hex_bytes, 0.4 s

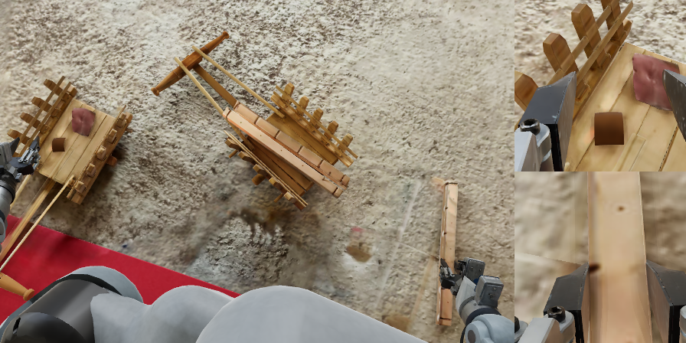R 503 1170 103, 10 81 58, 99 0 -17, 30. L -553 984 375, -5 53 85, 100 0 6, 46. Camera 1196, 0 96 29, 100 0 0

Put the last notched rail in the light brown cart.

A887F7481800800800FFF80080080080080080088D
